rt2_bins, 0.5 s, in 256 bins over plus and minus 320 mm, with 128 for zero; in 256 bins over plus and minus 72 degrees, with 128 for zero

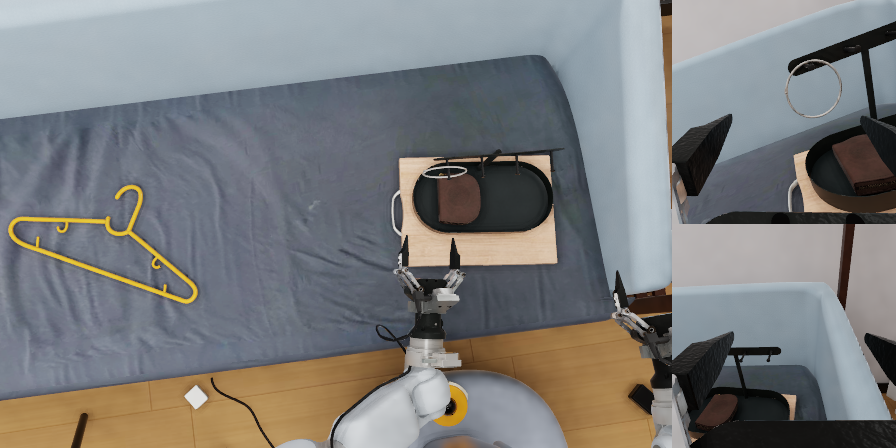R 373 -271 361, 100 3 -1, 3 -100 -6, 97. L 490 38 177, 98 -17 10, -13 -93 -34, 97. Camera 325 245 1459, 17 -3 -99, -13 -99 0

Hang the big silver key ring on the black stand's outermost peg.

1 128 128 128 128 128 128 0 128 128 128 128 128 128 0
